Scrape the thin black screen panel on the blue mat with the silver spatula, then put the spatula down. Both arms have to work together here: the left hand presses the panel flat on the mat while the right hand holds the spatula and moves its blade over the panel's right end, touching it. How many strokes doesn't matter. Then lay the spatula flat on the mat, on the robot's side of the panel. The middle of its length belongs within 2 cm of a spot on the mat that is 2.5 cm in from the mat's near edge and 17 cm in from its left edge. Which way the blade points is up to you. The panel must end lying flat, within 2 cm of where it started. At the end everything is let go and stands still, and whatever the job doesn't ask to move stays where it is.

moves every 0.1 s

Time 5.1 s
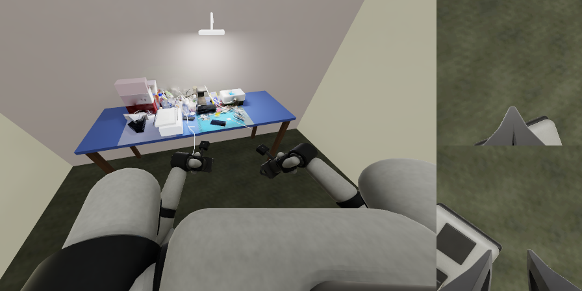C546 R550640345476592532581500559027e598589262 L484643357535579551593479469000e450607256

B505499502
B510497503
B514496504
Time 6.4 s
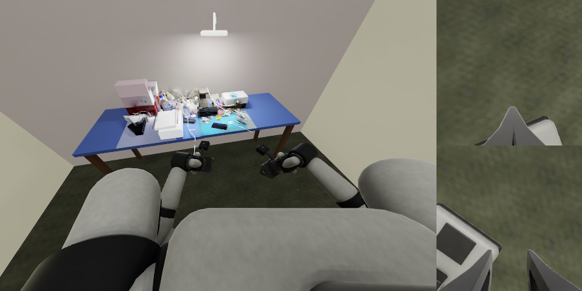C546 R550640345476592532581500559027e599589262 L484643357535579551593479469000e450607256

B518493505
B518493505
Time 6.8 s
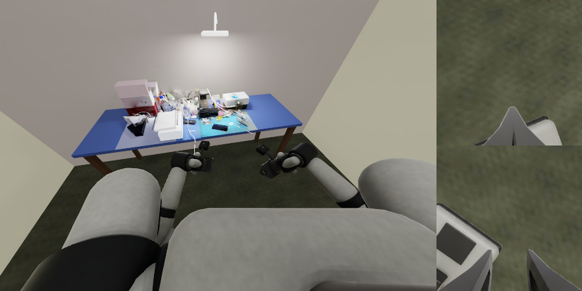C546 R550640345476592532581500559027e598589262 L484643357535579551593479469000e450607256

B518493505
B518493504
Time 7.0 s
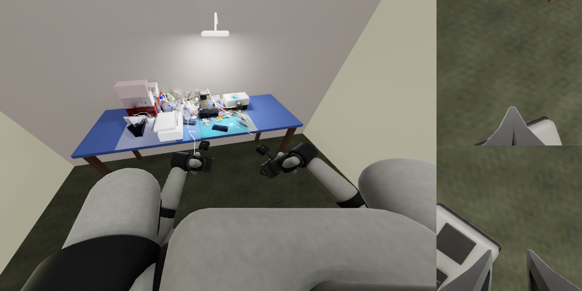C546 R550640345476592532581500559027e598589262 L484643357535579551593479469000e450607256

B518493504
B518494505
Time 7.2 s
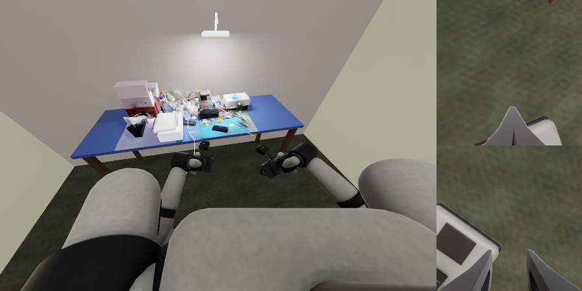C546 R550640345476592532581500559027e598589262 L484643357535579551593479469000e450607256

B518494505
B518494504
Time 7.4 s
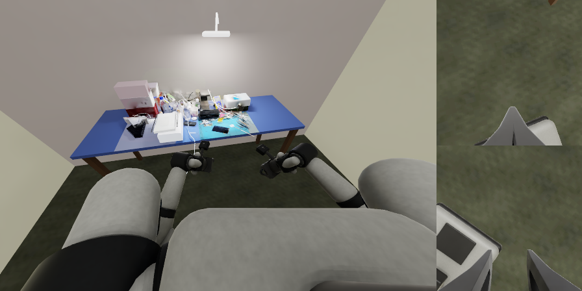C546 R550640345476592532581500559027e598589262 L484643357535579551593479469000e450607256

B517493504
B517493504
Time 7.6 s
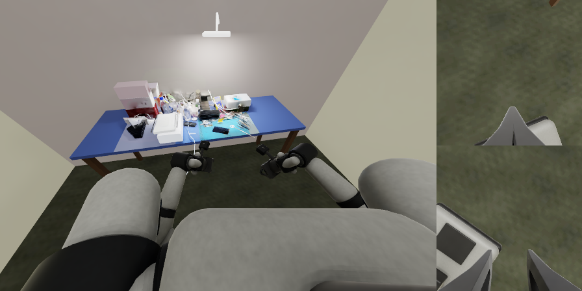C546 R550640345476592532581500559027e598589262 L484643357535579551593479469000e450607256

B517493504
B518493505
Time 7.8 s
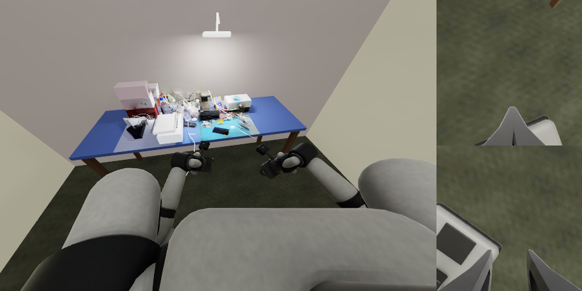C546 R550640345476592532581500559027e598589262 L484643357535579551593479469000e450607256

B518493505
B518493504
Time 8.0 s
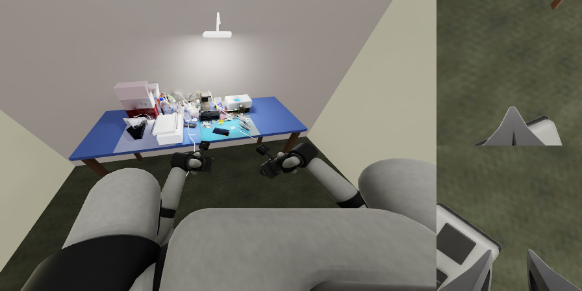C546 R550640345476592532581500559027e598589262 L484643357535579551593479469000e450607256

B518493504
B518493504
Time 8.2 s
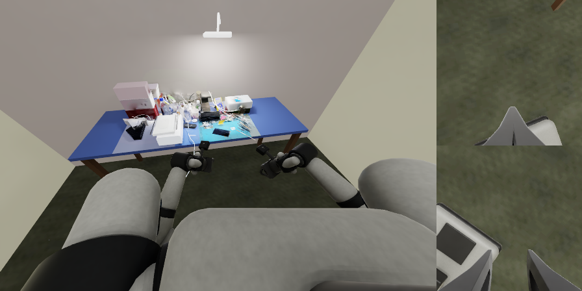C546 R550640345476592532581500559027e598589262 L484643357535579551593479469000e450607256

B518494504
B518494505
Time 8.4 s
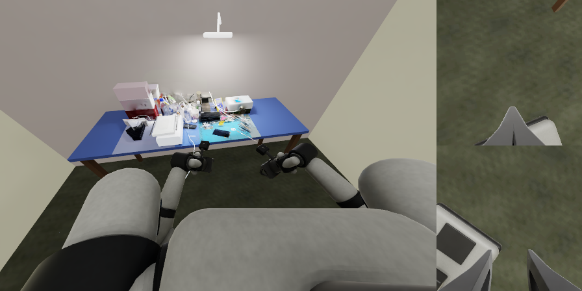C546 R550640345476592532581500559027e598589262 L484643357535579551593479469000e450607256

B518494505
B518493504
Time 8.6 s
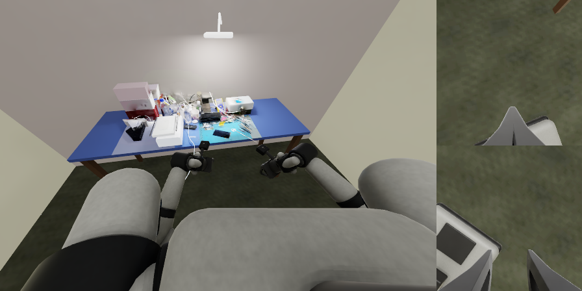C546 R550640345476592532581500559027e599589262 L484643357535579551593479469000e450607256

B518493504
B518493504
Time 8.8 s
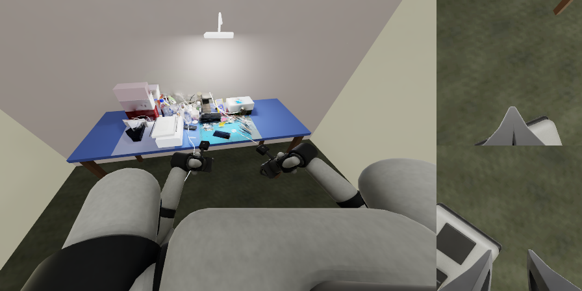C546 R550640345476592532581500559027e598589262 L484643357535579551593479469000e450607256

B518493505
B517493505
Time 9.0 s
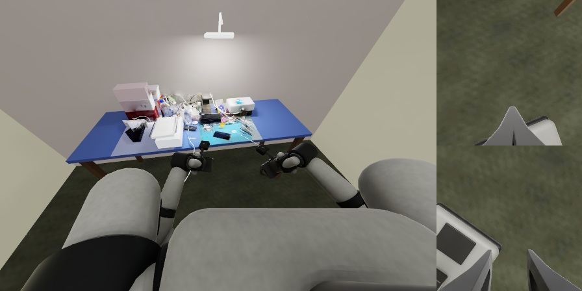C546 R550640345476592532581500559027e598589262 L484643357535579551593479469000e450607256

B517493504
B517493504
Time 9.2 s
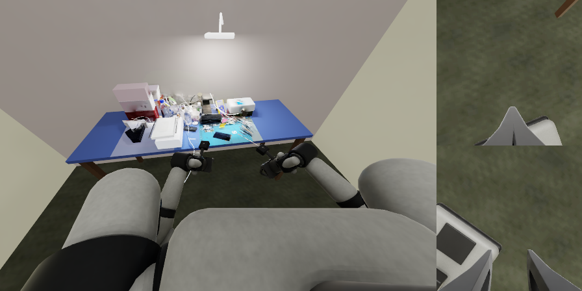C546 R550640345476592532581500559027e598589262 L484643357535579551593479469000e450607256

B518494504
B518494505
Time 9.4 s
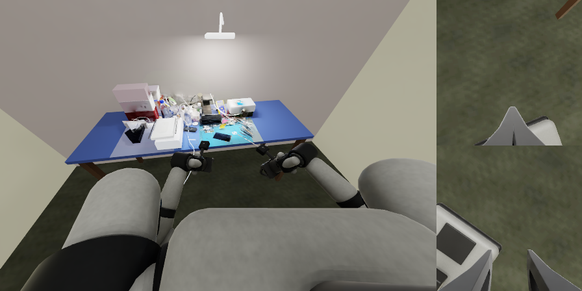C546 R550640345476592532581500559027e598589262 L484643357535579551593479469000e450607256

B518494505
B518493504
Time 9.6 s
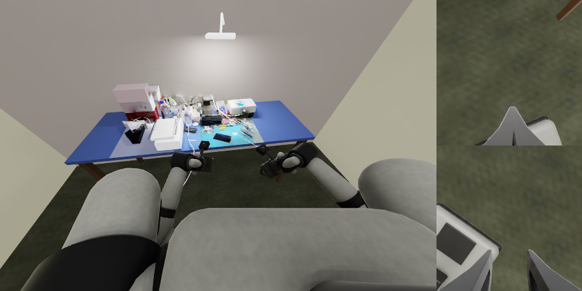C546 R550640345476592532581500559027e599589262 L484643357535579551593479469000e450607256

B518493504
B518493504
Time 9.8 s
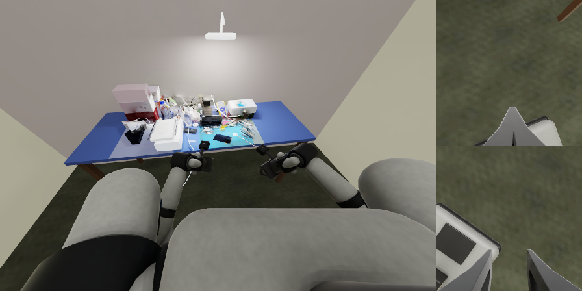C546 R550640345476592532581500559027e598589262 L484643357535579551593479469000e450607256

B518493504
B518493505
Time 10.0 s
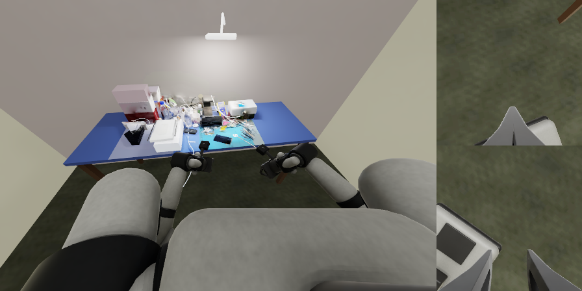C546 R550640345476592532581500559027e598589262 L484643357535579551593479469000e450607256

B518493505
B518493504
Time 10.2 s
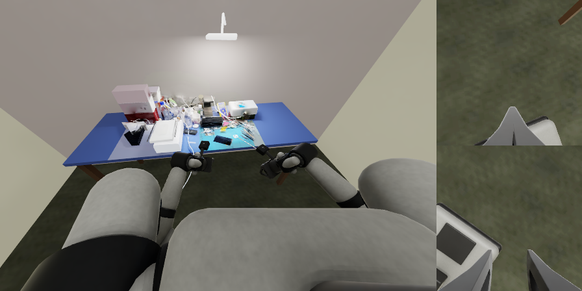C546 R550640345476592532581500559027e598589262 L484643357535579551593479469000e450607256

B517493504
B517493504
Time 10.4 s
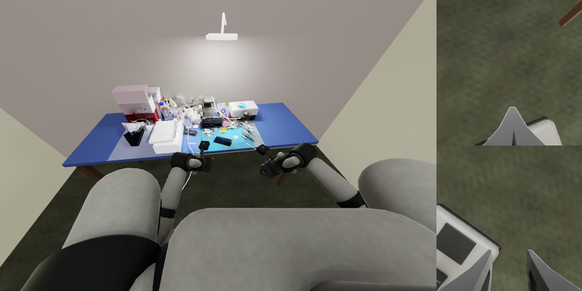C546 R550640345476592532581500559027e598589262 L484643357535579551593479469000e450607256

B517493505
B518494505
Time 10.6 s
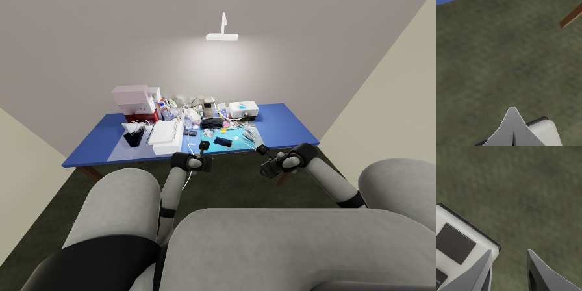C546 R550640345476592532581500559027e598589262 L484643357535579551593479469000e450607256

B518494505
B518494504
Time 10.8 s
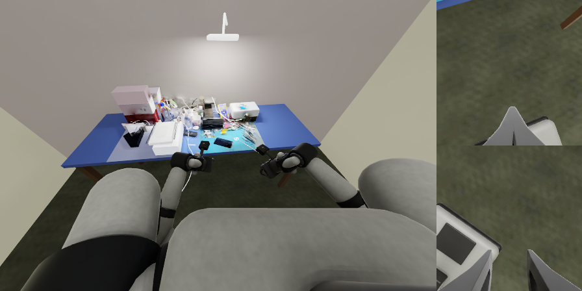C546 R550640345476592532581500559027e599589262 L484643357535579551593479469000e450607256

B518493504
B518493504
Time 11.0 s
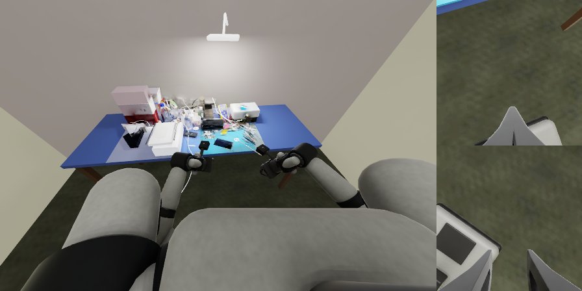C546 R550640345476592532581500559027e598589262 L484643357535579551593479469000e450607256

B518493504
B518493504
